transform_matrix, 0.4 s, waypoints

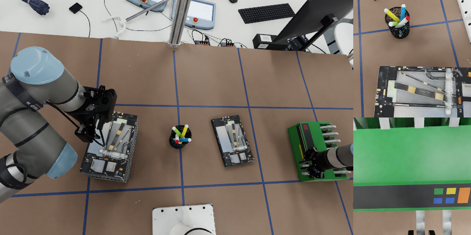R 259 -552 100, 0 0 -100, -100 4 0, 24. L 390 308 304, -6 -25 -97, -98 19 1, 88. Camera 149 195 980, 36 -18 -92, -7 -98 17
right matrix: -0.040 -0.999 0.004 0.259 -0.999 0.040 0.000 -0.552 0.000 -0.004 -1.000 0.100; gripper: 0.024
left matrix: -0.181 -0.982 -0.056 0.390 -0.949 0.190 -0.251 0.308 0.257 0.008 -0.966 0.304; gripper: 0.088

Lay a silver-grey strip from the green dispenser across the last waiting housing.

right matrix: -0.040 -0.999 0.003 0.258 -0.999 0.040 -0.001 -0.565 0.000 -0.003 -1.000 0.096; gripper: 0.000
left matrix: -0.180 -0.982 -0.056 0.390 -0.949 0.189 -0.251 0.309 0.257 0.008 -0.966 0.304
